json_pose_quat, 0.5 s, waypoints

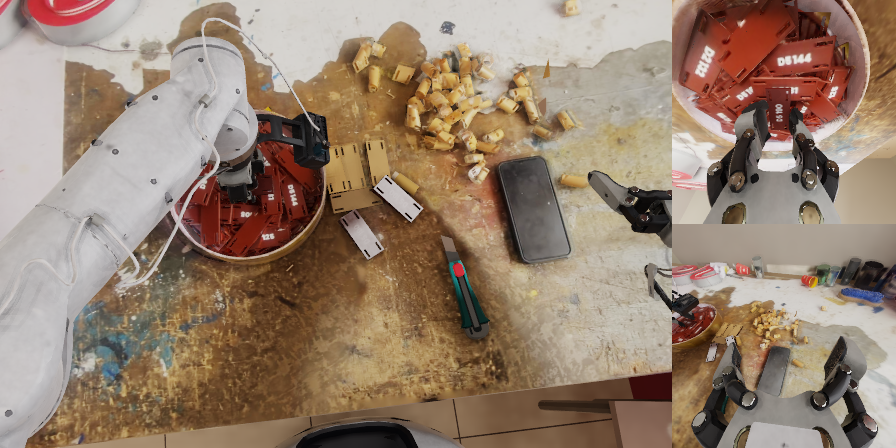R 462 -341 225, 93 27 -24, 27 -96 -3, 120. L 541 120 58, 0 0 -100, -100 1 0, 26. Camera 239 27 820, 29 -3 -96, -12 -99 0
{"right": {"position": [0.462, -0.341, 0.225], "rotation": [0.096, -0.781, -0.098, -0.609], "gripper": 0.120}, "left": {"position": [0.541, 0.120, 0.058], "rotation": [0.003, 0.704, -0.710, 0.001], "gripper": 0.026}}

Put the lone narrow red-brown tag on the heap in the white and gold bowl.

{"right": {"position": [0.463, -0.328, 0.220], "rotation": [0.095, -0.795, -0.113, -0.588], "gripper": 0.080}, "left": {"position": [0.542, 0.119, 0.058], "rotation": [0.003, 0.703, -0.711, 0.001], "gripper": 0.046}}
